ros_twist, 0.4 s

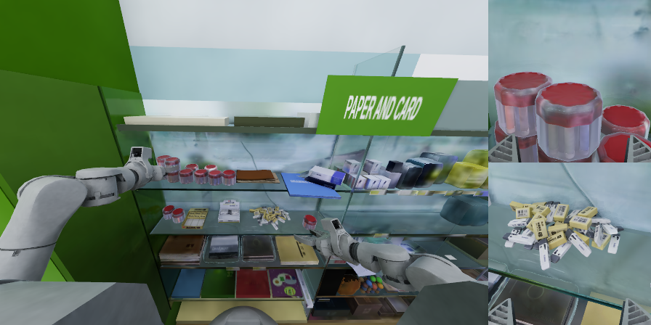R 264 -283 116, 77 28 -57, 34 -94 0, 87. L 381 389 411, 96 7 -27, 7 -100 0, 87. Base. Camera -231 25 675, 93 -1 -36, -1 -100 2

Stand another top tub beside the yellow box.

right_twist: {linear: {x: 0.000, y: 0.000, z: 0.000}, angular: {x: 0.00, y: 0.00, z: 0.00}}
right_gripper: {position: 0.088}
left_twist: {linear: {x: 0.078, y: -0.011, z: -0.023}, angular: {x: 0.00, y: 0.10, z: 0.31}}
left_gripper: {position: 0.088}
cmd_vel: {linear: {x: 0.000, y: 0.000}, angular: {z: 0.000}}
